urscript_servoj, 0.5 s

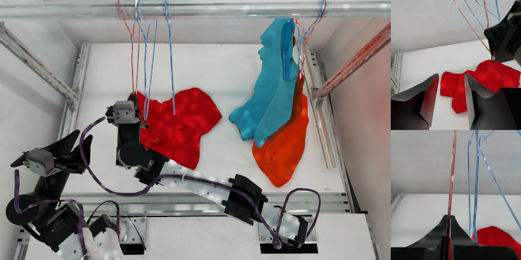R joints 69 140 126 37 66 -22, 369 203 319, 99 1 15, 2 -100 -2, 4. L joints 42 32 28 19 59 -13, 248 333 324, 95 -30 13, -30 -95 0, 37. Camera 58 37 900, 35 -2 -94, -1 -100 1
servoj([1.1991, 2.4448, 2.1908, 0.6511, 1.1587, -0.3791]) # right
rq_move(244) # right
servoj([0.7398, 0.5647, 0.4863, 0.3334, 1.0293, -0.2353]) # left
rq_move(153) # left

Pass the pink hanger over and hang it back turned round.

servoj([1.3271, 2.4011, 2.1332, 0.9224, 1.2428, -0.6288]) # right
rq_move(255) # right
servoj([0.7465, 0.5743, 0.4933, 0.3322, 1.0521, -0.2240]) # left
rq_move(154) # left
